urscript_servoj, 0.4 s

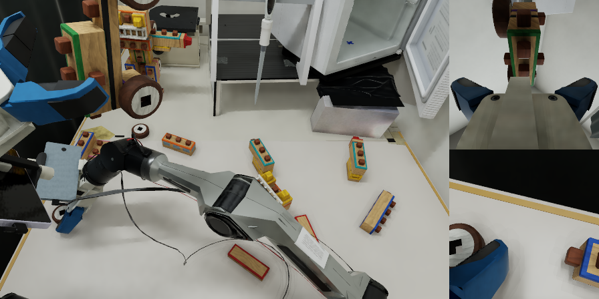R joints 57 149 -135 27 43 86, 264 337 7, -5 67 -74, 99 14 6, 75. L joints -18 27 -50 -74 32 18, 154 123 532, 63 -70 33, 76 65 -5, 29. Camera -136 -16 705, 66 -5 -75, -3 -100 5
servoj([0.9930, 2.6038, -2.3496, 0.4698, 0.7572, 1.4965]) # right
rq_move(122) # right
servoj([-0.3180, 0.4739, -0.8745, -1.2923, 0.5546, 0.3182]) # left
rq_move(203) # left

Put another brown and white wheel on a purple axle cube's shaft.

servoj([0.9914, 2.5983, -2.3448, 0.4783, 0.7526, 1.4863]) # right
rq_move(121) # right
rq_move(255) # left
